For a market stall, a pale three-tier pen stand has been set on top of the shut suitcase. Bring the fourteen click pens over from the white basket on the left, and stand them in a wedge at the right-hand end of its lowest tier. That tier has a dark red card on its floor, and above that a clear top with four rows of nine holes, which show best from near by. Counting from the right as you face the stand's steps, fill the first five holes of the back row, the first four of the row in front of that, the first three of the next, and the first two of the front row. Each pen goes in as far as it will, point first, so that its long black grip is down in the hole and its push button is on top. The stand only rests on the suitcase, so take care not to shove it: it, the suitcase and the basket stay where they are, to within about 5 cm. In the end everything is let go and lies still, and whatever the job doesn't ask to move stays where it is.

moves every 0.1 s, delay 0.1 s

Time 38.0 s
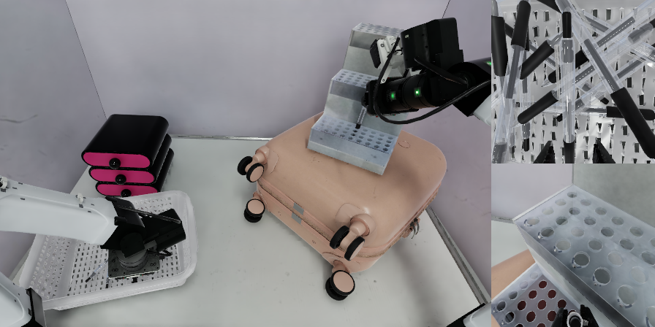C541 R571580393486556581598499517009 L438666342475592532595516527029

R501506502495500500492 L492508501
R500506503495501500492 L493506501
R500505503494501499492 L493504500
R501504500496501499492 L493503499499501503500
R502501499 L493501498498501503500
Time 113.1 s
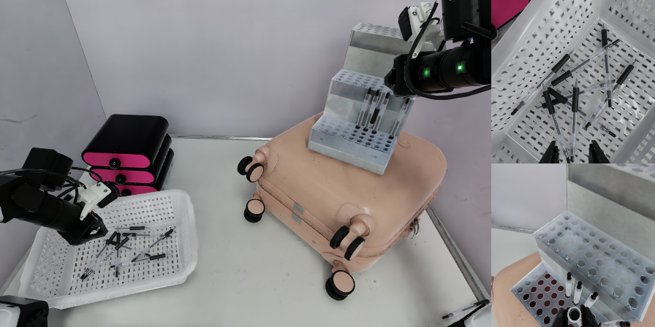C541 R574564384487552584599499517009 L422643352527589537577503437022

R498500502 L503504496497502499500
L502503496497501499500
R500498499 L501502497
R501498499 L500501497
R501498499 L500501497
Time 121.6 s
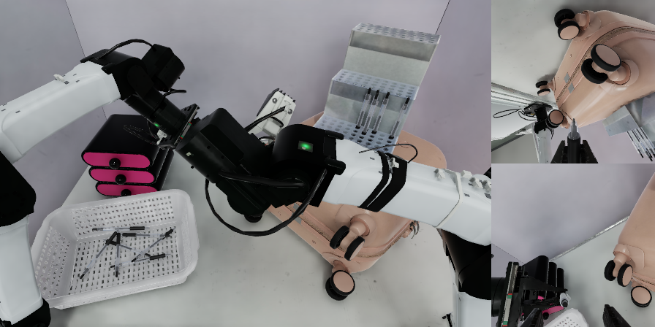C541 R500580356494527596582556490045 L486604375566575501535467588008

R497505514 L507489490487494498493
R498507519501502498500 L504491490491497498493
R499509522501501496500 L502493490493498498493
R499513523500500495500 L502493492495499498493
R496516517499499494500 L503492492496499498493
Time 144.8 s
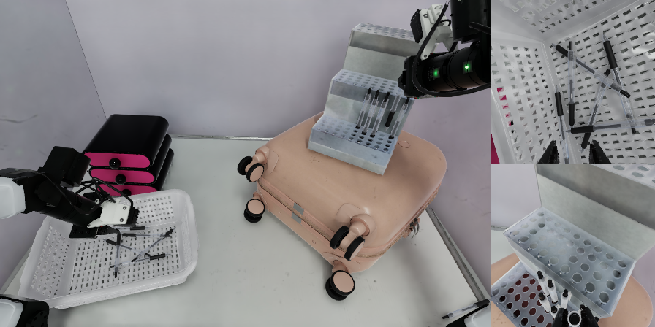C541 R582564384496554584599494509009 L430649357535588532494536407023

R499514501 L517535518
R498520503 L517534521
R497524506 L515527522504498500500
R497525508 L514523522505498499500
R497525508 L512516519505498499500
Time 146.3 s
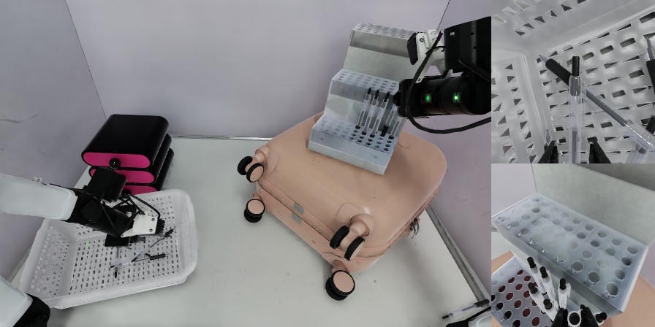C541 R583574384495551586600496508009 L438669366534588532495536407023

R499521505494499498492 L503503501
R499519504495499498492 L503503500
R499515502496499499492 L503503500
R499510501 L502503500
R499504500 L501502500
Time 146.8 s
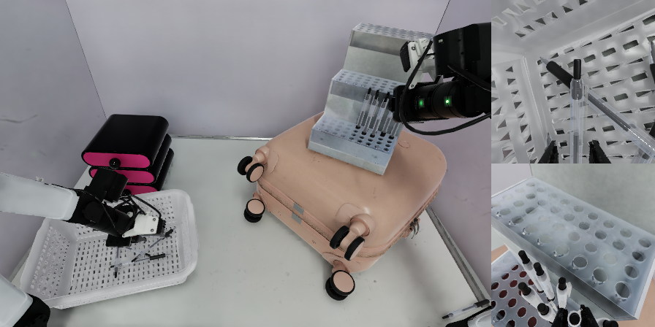C541 R583579385496555584600496508009 L439670366535588532495536407023

hold
hold
hold
R500500499500500499514 L501499500500500500477
R500500499500500499508 L501499500500500500477
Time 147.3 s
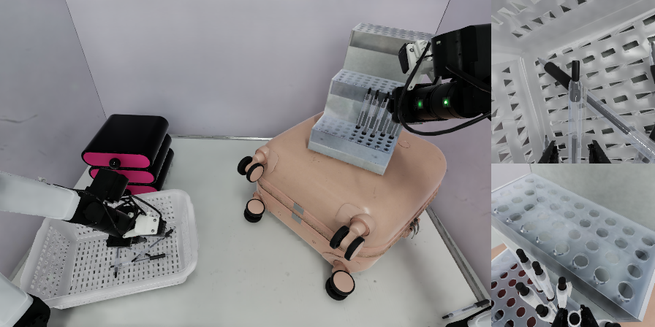C541 R583579385495555583600496508009 L439670366534588532495536407018

R500500499500500499507 L501499500500500500488
L500499500500500500493
R499497501 L500499501500500500493
R499497501 L500499501500500500493
R499497501
R500496498
R501494496
R502489489 L499494500
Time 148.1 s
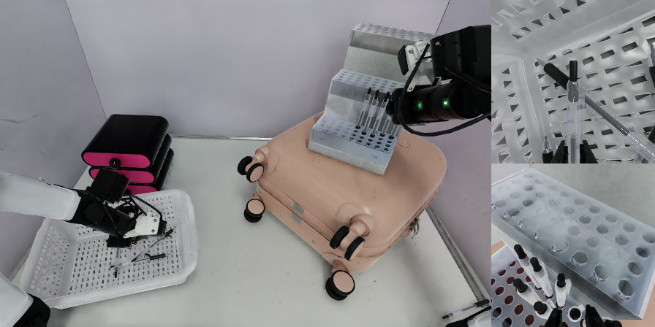C541 R583580385496556583599494508017 L439670366534588532495536407008

R502485481 L498488499
R499481475501500502500 L495473496
R496475471502499504500 L493459495
R485473471503497509500 L491446494
R475474472502495514500 L490442492
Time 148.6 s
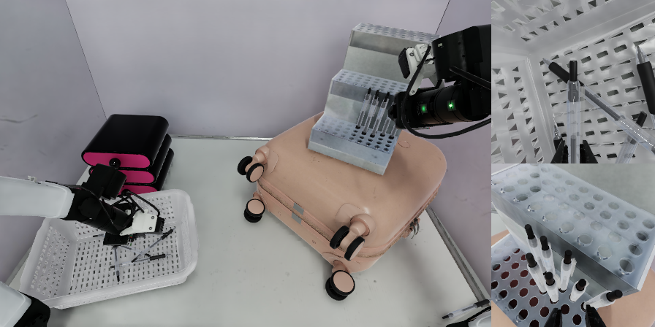C541 R582579380495558581599493510017 L438663365534588533495536407008

R459479471499492519523 L487446486
R447482469496490523523 L487450482496502501493
R437483467493488527516 L494451479495502501493
R432484465491487528500 L502450478495502500493
R431486466488488528500 L522444477497498496493
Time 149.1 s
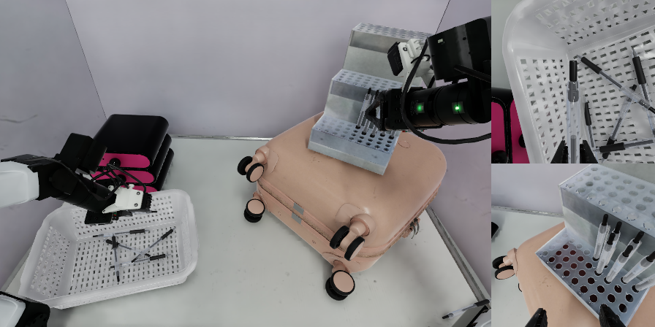C541 R562574368472557577596514524039 L435639364534587536497540408008

R430488467486488527500 L539440476497493492493
R430489468483488525500 L557438476497486485493
R431489467482488523500 L563438480497479479493
R435487468483489521500 L566442484494475474493
R438488468484490519500 L567443489493473470493
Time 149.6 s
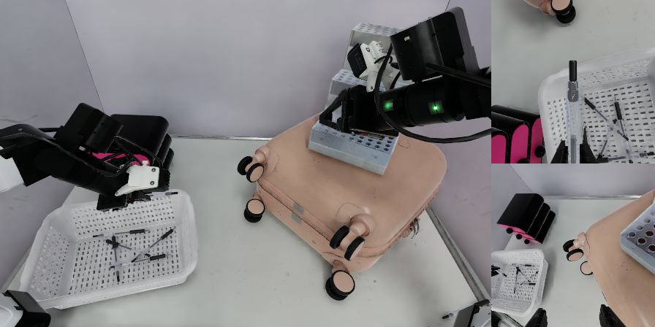C541 R536572357447559561585541534039 L458616354546580538508539408008

R447488470485492516500 L569441494489473465493
R453488473487494514500 L573441498487474462493
R462488478489495511500 L572441500486477461493
R468489481491497509500 L571440500485480461493
R477489485494498507500 L562444501486484465493
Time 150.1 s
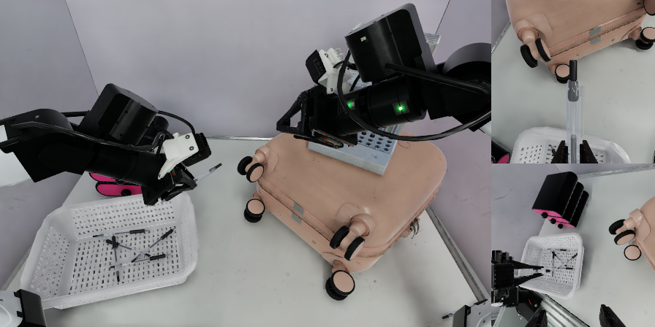C541 R518571350436559549577554535039 L485599348565566538540514409008

R483490487495499506500 L555447502486487468493
R488492491497499505500 L543455502489491474493
R491493496498500504500 L536461502492493479493
R488497502498500504500 L525469502496496485493
R483501505499500504500 L518474501499498489493
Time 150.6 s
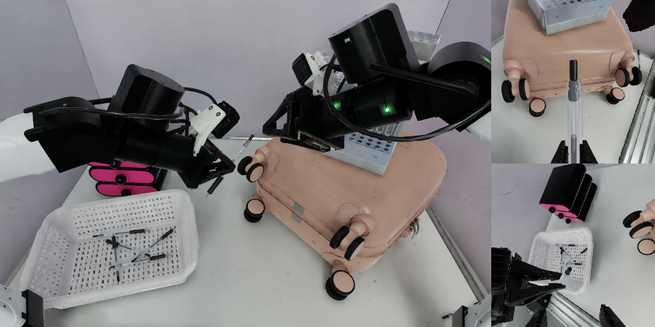C541 R514572348435560546575556534039 L500588347575555537551489415008

R479503508499500504500 L511479502501499492493
R478503510500500505500 L507482503502499493493
R479502509500500505500 L506483503503500494493
R482501508500500505500 L506484503503500495493
R486500505499500505500 L506484503503500495493
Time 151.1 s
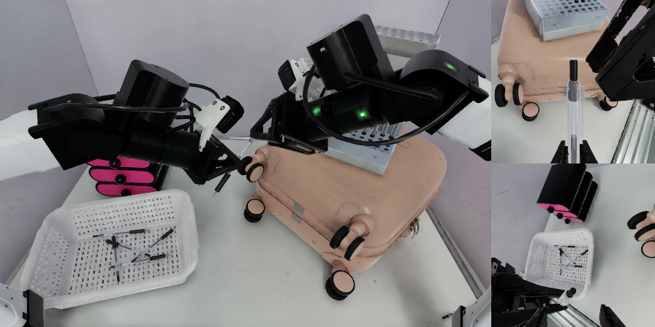C541 R509575351435560546576556533039 L501586347576554537551486415008

R489499504499500504500 L506485502503500495493
R492498502499500504500 L504490502502500496493
R493497501499500504500 L502496501
R493496500499500504500
R494497500499500504500
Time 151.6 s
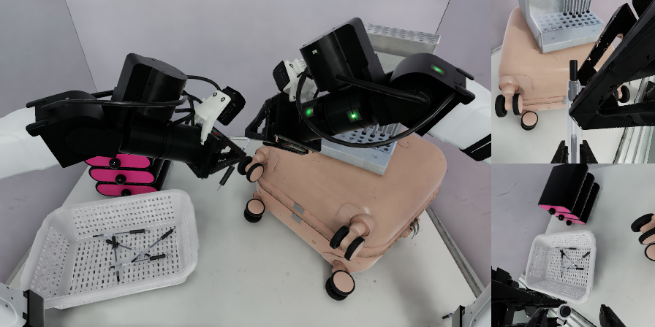C541 R508576352434559546575557534039 L503582348578549538551486415008

R494497500499500504500
R495498500499500503500 L499502500
R496499499 L499502500
R497499499 L499502500
R498500499 L499502500
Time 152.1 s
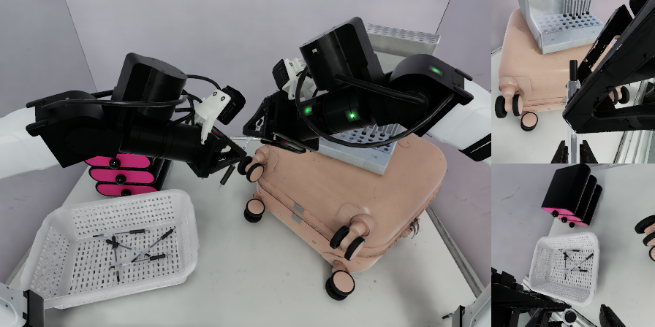C541 R507575352433558547574559533039 L503582348578549538551486415008

L499502500
L499502500
L499502500
L499502500
L499502500
L499502500
L499502500
L499502500
hold
L499502499
hold
L499502500
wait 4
R501499500500500500460
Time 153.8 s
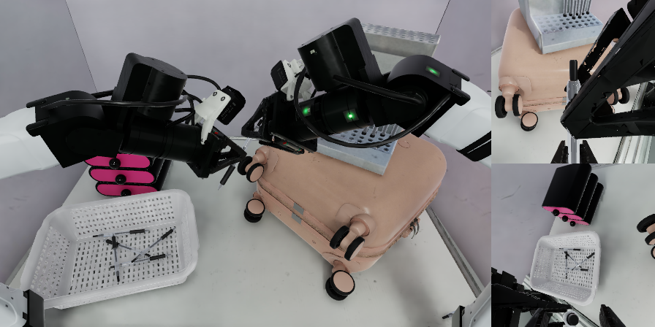C541 R506576352433558546573559533039 L503582348578549538551486415008

R501499500500500500460
R501499500500500500477
R502500500500500499491
R502500500501500499491
R502500500501500499491
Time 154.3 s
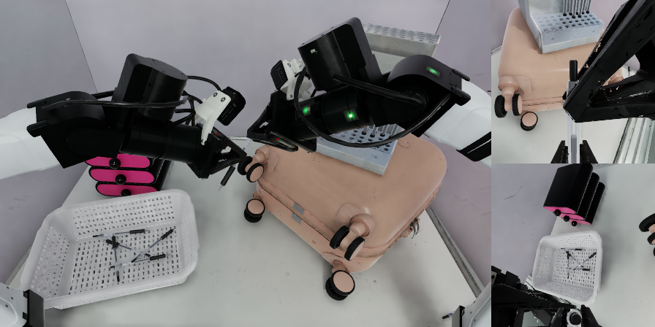C541 R506575352432557546573561532009 L503582348578549538550486415008

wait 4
L497499498500500501516
L495498497500500501516
R506497501 L489496495500500501514
R510491503 L484491494
R530482508504503499492 L476498495501498501500
R548473511508506497492 L470508497500496504500
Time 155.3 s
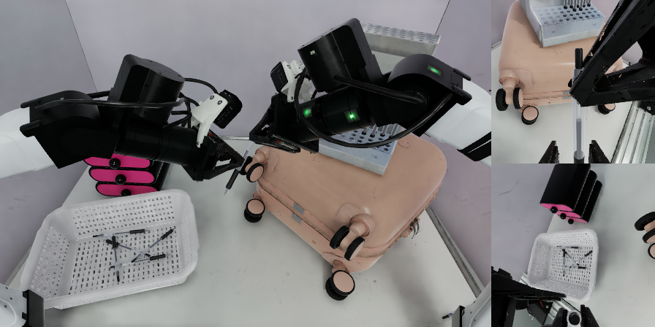C541 R507576351434560545575557534009 L500583347577551538551486415022

R572467516515510492492 L460530502499493509500
R588460517521513488492 L454546508498490513500
R597462518524515484492 L447559511496489516500
R599470519523516480492 L444562513496488517500
R597484521520517476492 L443562513496489517500
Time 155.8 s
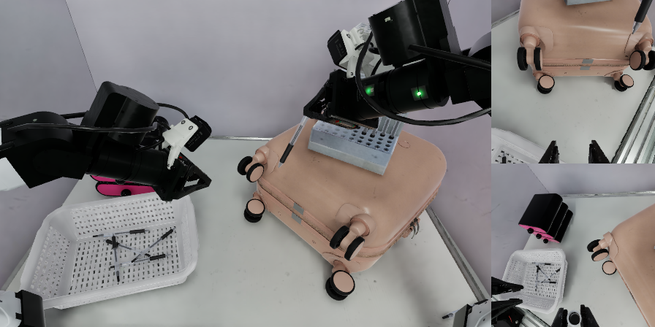C541 R538563358450555567586538534009 L481601347564565541562489422022

R593497523516517473492 L444562513496490517500
R582508523511515473492 L445561512495491516500
R573510522508513475492 L446561512494491515500
R559511525505508481492 L449557510494492514500
R549511529504505486492 L453553509494494513500
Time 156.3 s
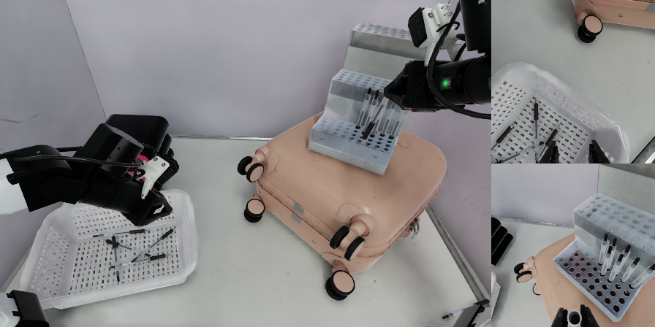C541 R571561366481553583598506519009 L458628352541581542576495435022

R534510531502502492492 L462543509495496510500
R518507532502498498492 L468537509496498508500
R502504530502495502492 L478529509497500505500
R495506530502494503492 L484525508497501504500
R491507525501495503492 L492518507498502502500
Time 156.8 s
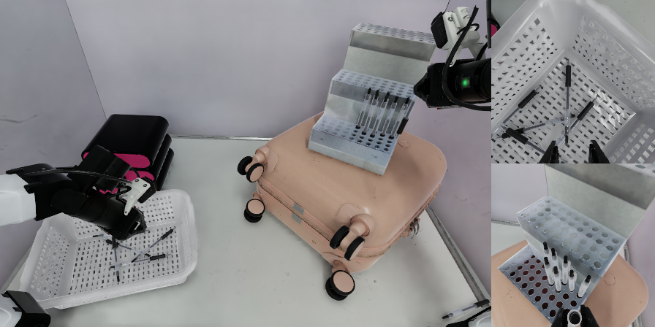C541 R584563374490553584599496514009 L443643354527589538582500443022

R490506520501496504492 L497511506499503501500
R491503514501497504492 L502505505501503500500
R493502511502498505492 L504503505501504499500
R494502510501499505492 L505502504501503499500
R494502510501499505492 L505502503501503499500
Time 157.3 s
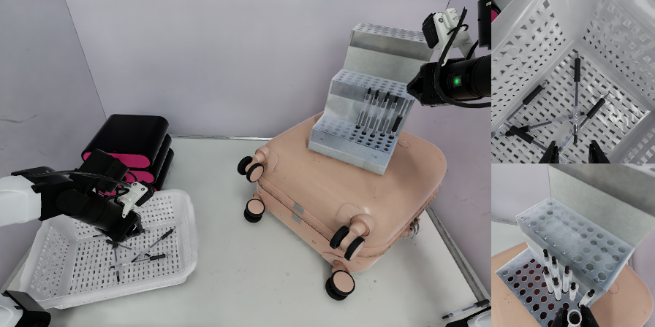C541 R583564377488554584598496517009 L440646355524590536582501443022

R494502509501499504492 L505502503
R495502509501499504492 L504502503
R495503508501500504492 L504501503
R496503506500500503492 L503501501
R497501504
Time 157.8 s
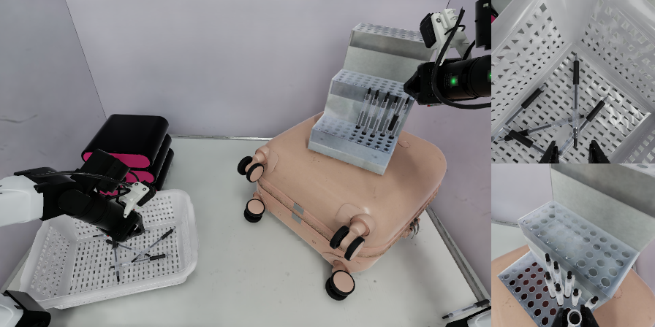C541 R582565379486553584598497518009 L441646355525590536581501442022

hold
hold
R501498498
R501498498
R501498498
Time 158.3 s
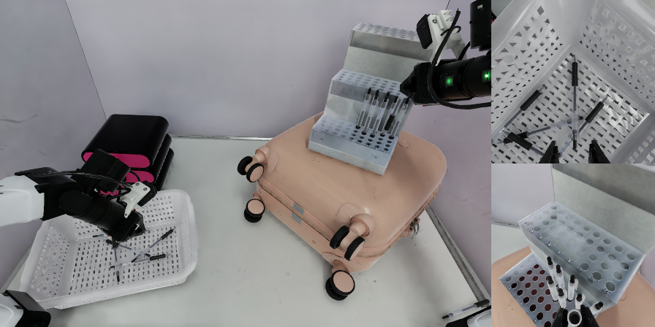C541 R582565380485552584598499518009 L442647355526589536581500441022

R501498498
R501498498
R501498498
R501498498
R501498498
R501498498
R501499498
R501499499
R501499498
R501499499
R501499499
R500499498 L501506501500500500508
L503512503500500500508
R499503498 L507523507500500500505
R498506499 L511531513
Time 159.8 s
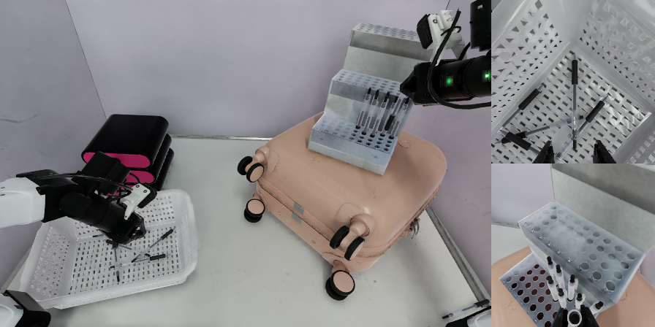C541 R582565380485552584598500518009 L441649355526590536581500441030

R499513500 L514536518
R498521502 L516535521503500498500
R497525505 L517528522505500497500
R496524507 L517522522506500497500
R496524508 L515515519506500497500
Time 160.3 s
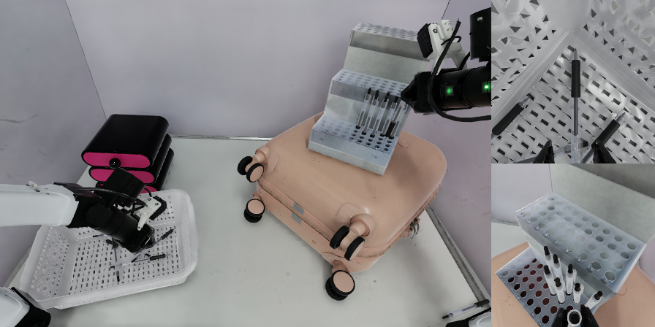C541 R583569378486552584599499517009 L444664358524592532581500441030

R496530508 L513511517505500497500
R495534510496500499492 L510509513504499498500
R495538511493500498492 L509508511503499498500
R495539512489500497492 L508508508
R496535511487500496492 L507508507
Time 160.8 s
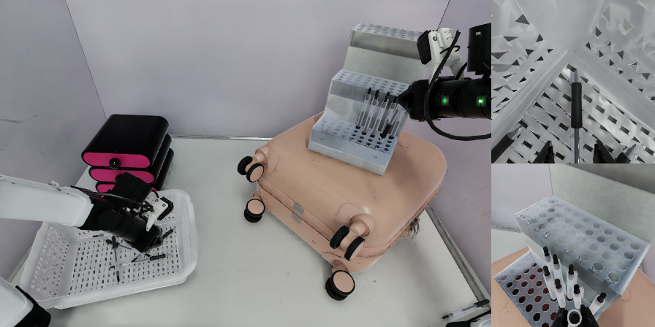C541 R582572379485548586599501517009 L447668363526590535580500441030

R497530510487500496492 L506507506
R497524508489500497492 L506507505
R498515504493500498492 L505505504
R499508502496500499492 L505504503
R499507501497500499492 L504503502
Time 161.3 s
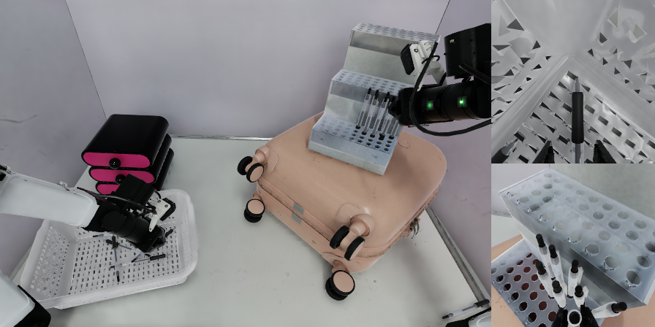C541 R581578382486557581598499517009 L448671364526590536581500441030

R499507501497500499492 L504502502
R499507502497500499492 L503502501
R499507501497500499492 L503502501
R499507501497500499492 L503502501
R499506501 L502501501
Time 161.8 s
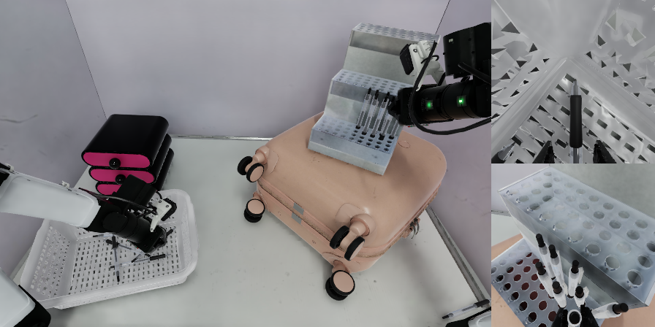C541 R581579382486558581598499517009 L448671364527589536581500441030

R500503500
hold
hold
hold
R501500500500500500514 L499500500500500501470
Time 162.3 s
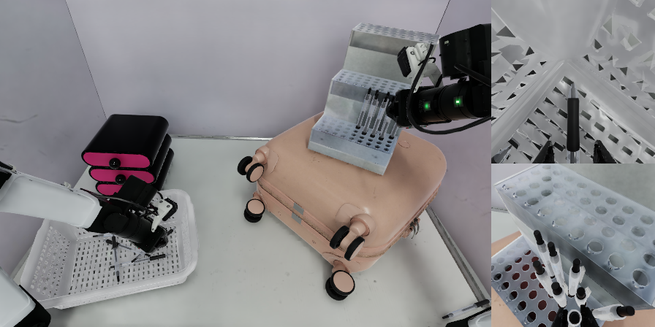C541 R581580382486559580598500517009 L449671364527589536581500441030

R501499500500500500508 L499500500500500501470
R501499500500500500507 L500500500500501500484
R500497501 L500500500500501500493
R499496502 L500500499500501500493
R499497502 L500500500500501500493
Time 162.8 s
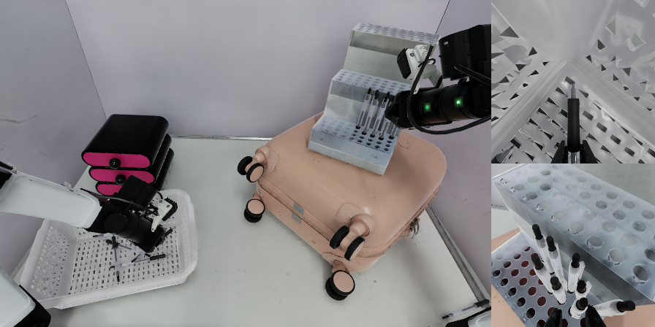C541 R581581381487560579598499517017 L449671365526589537581500441008

R499497502
R499495500
R500493497
R501489490 L499494498
R503485483 L498488497
R501485477501501500500 L496473494
R499484473500502501500 L495459492
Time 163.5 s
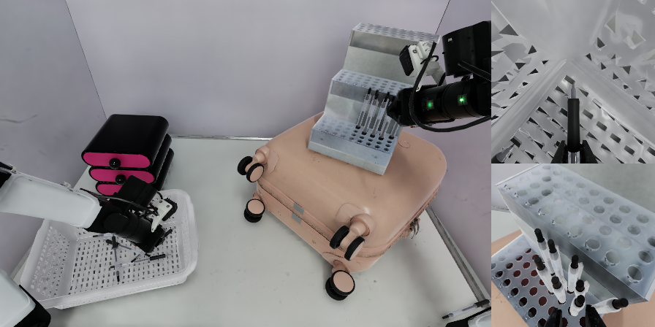C541 R581579380487559579599499517017 L448671364526590536581501441008

R483489472499507503500 L497443493
R471496474498511505500 L499435495501500498493
R453505474499518508510 L506431494496493496493
R445513477500524509510 L512430491491487493493
R439517480503529511508 L523428491484473486493
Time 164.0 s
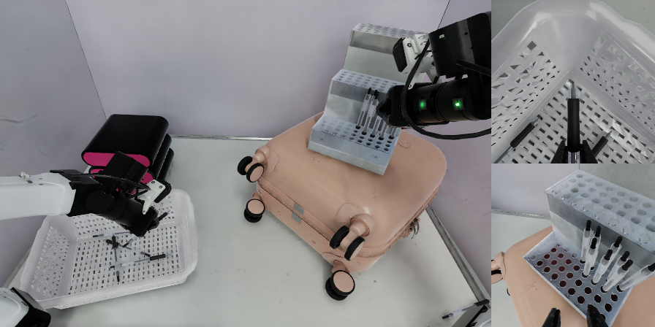C541 R567574370486557581599504515023 L449650364528588539582500442008

R439516482507532512500 L529427492479461480493
R442512483513532515500 L534433494473451476493
R444507482518532517500 L536443495468446474493
R444503482523528520500 L537456496464443474493
R442501482526525522500 L538461496462441474493
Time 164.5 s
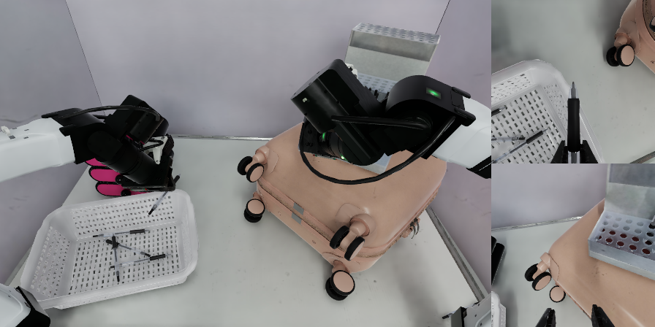C541 R531581361499548588597521490027 L465620367535587535593465491008

R445501482527520521500 L538461498462442476493
R446498483527516522500 L538460499463443477493
R452495486525512520500 L534463498465448481493
R457493487523509519500 L529467496467453484493
R465492489519507515500 L522474493471461488493
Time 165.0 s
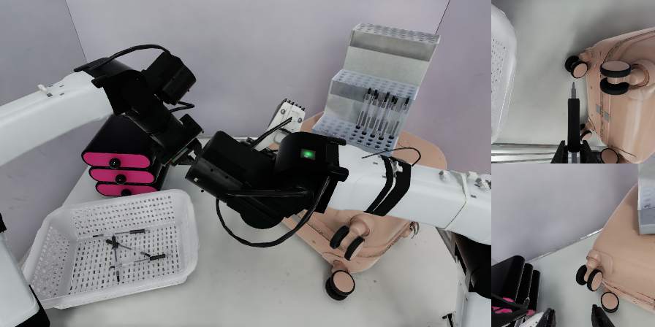C541 R508585354503527596589543486027 L480606371541587527569451553008

R470492490515506512500 L517479492475467491493
R477493492511505508500 L510486490480476494493
R483495493508504504500 L506488490485483496493
R493498494505504500500 L501493490489490498493
R499499495504503498500 L499495491493494500493
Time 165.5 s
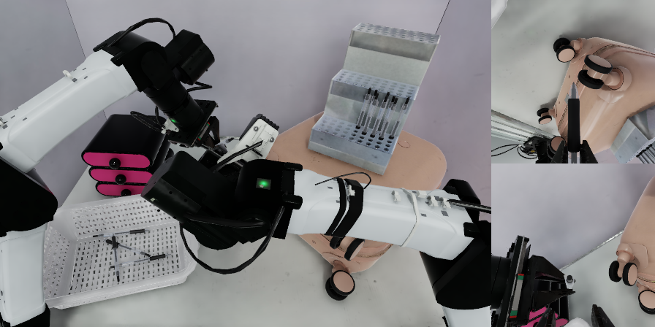C541 R495584352503514599581558489027 L488599372543588521543460581008

R503500496503503496500 L498497491495497500493
R506504496502502493500 L498498492496498500493
R506504496502502493500 L498497493497498500493
R505504496502502494500 L499497494
R504504497502502494500 L500496495
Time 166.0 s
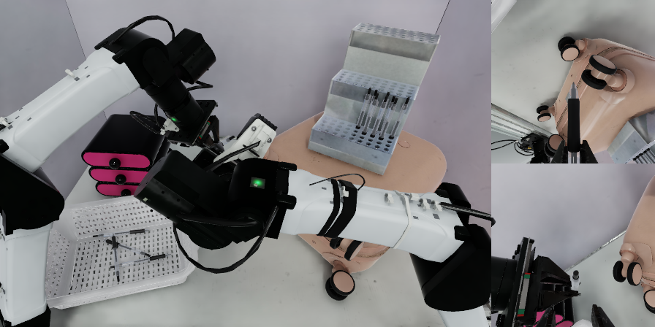C541 R495583352504513599580559489027 L488599371542589519540463584008

R502504498501501495500 L500497496
R501504499501501497500 L500499498
R500503500
hold
hold
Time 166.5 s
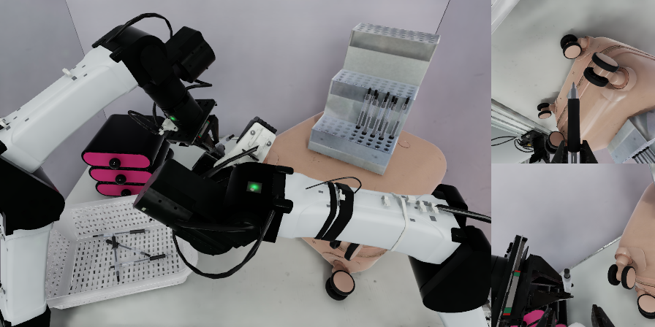C541 R496584351506511599582556489027 L488598369542589518539464585008

hold
R499501504
R499501508499499500500
R499502515
R500498521
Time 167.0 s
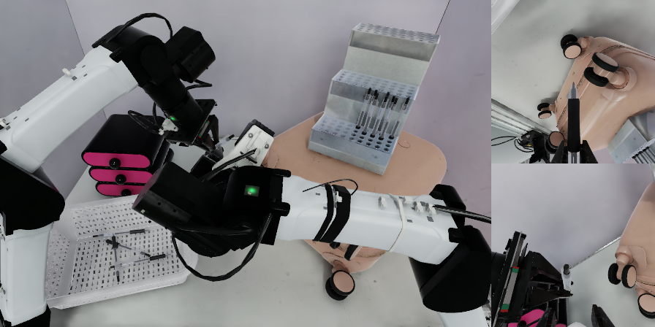C541 R494586351506511599583555489027 L488598369542589518539464585008

R503490525498499504500
R505481528498499507500
R505478524499498507500
R504480519499496506500
R502483512499495505500
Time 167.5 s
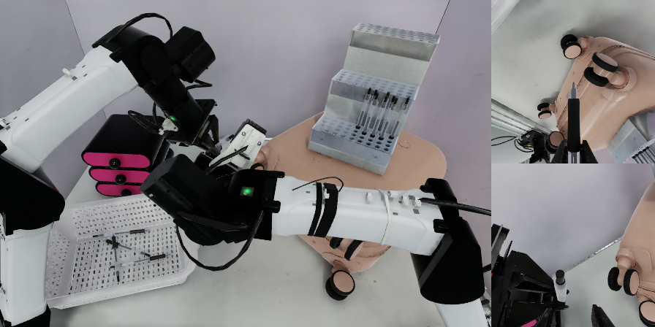C541 R494589359509510599584552487027 L488598369542589518539464585008

R501483508499495505500
R502482506499496506500
R503482505498496505500
R504483505498496505500
R505483505498496505500
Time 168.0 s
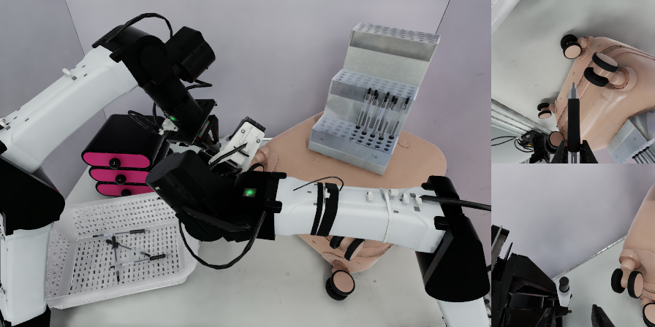C541 R493589360507510599584553488027 L488598369542589518539464585008

R505483504499497504500
R504486502499498504500
R501495501
R497504500
R496508500
